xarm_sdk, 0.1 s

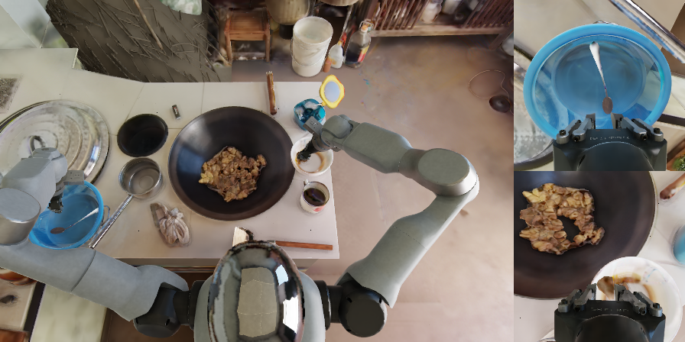R 558 -162 129, 22 27 -94, 78 -63 0, 28. L 316 713 194, -12 40 -91, -96 -28 0, 25. Camera -12 -9 1210, 42 2 -91, 0 -100 -2
right.set_servo_cartesian([557.8, -162.3, 129.1, -179.8, -20.4, 50.7])
right.set_gripper_position(232)
left.set_servo_cartesian([316.3, 713.2, 194.2, 179.9, 24.8, -74.0])
left.set_gripper_position(211)

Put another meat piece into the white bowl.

right.set_servo_cartesian([557.0, -194.1, 119.9, -179.7, -20.2, 45.6])
right.set_gripper_position(185)
left.set_servo_cartesian([316.5, 713.2, 194.3, 179.9, 24.8, -73.9])
